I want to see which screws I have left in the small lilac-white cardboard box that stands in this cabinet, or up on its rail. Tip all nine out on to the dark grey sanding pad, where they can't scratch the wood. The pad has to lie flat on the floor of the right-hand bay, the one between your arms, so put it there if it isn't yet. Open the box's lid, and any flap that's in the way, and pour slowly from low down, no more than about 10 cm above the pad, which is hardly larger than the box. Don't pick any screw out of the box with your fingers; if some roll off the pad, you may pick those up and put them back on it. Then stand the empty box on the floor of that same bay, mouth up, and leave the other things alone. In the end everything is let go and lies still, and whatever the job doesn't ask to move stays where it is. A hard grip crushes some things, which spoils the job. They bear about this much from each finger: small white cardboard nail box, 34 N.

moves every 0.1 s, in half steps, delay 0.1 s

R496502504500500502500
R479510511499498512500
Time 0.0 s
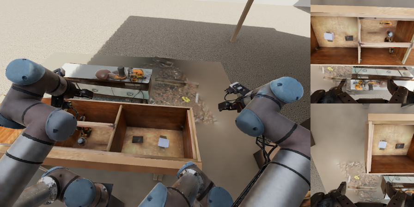C549 R604629359501589546400498507087 L420622370503585552400501505087

R455522524499496524500
R424534541498492542500
R394544553495490560500
R361550564493490578500
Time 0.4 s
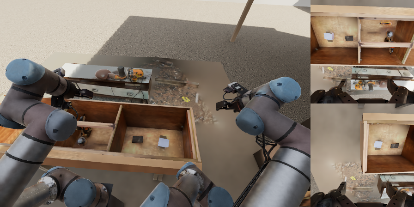C549 R599631361493588546401489505087 L420622370503585552400501505087

R333548571488492594500
R311540574481494607500
R294526575473498619500
R288512577464504627500
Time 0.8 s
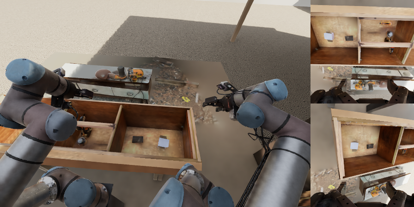C549 R580637370459581541411454503087 L420622370503585552400501505087

R290496579454510632500
R300484585446516636500
R316478594434522635500
R335480605426528633500
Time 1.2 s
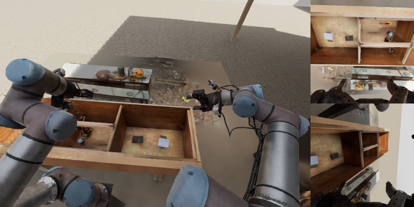C549 R555638379422554531448416516087 L420622370503585552400501505087

R359488616416534626500
R382506627409538618500
R402530634405540608500
R420556635402542598500
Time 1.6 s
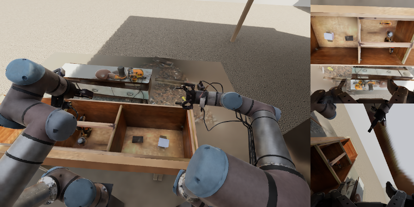C549 R536636392406516531501413549087 L420622370503585552400501505087

R432584631402542586500
R445604622405540574500
R455618610411538560500
R464624594420534548500
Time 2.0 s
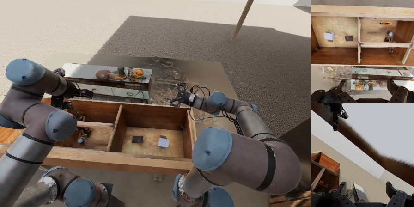C549 R527644408411496544540446575087 L420622370503585552400501505087

R471620577430530539500
R475604559443524529500
R482580541459518520500
R489552526473512511500
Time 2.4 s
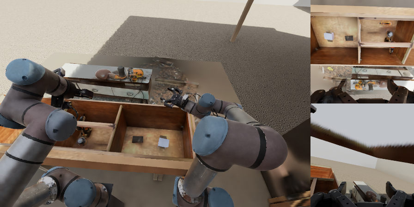C549 R524658418418496557556479580087 L420622370503585552400501505087

R493530514484508505500
R498516508492504504500
R498508504
R500504502
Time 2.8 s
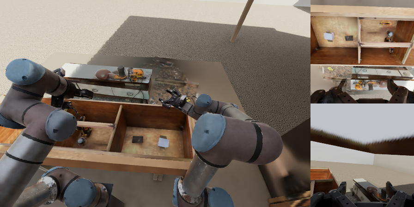C549 R523663420420498561560488579087 L420622370503585552400501505087

hold
hold
R500508504498502500500
R497524514492504504500
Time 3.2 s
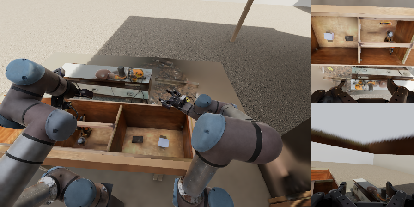C549 R523663420421498561561489579087 L420622370503585552400501505087

R493550528480510507500
R488586544467518511500
R483626557453526514500
R481672563439532515500
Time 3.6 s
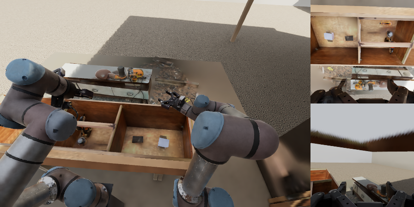C549 R522668423423500564564496577087 L420622370503585552400501505087

R477720561427540517500
R476766549417546512500
R481716533434536509500
R483748513430540503500
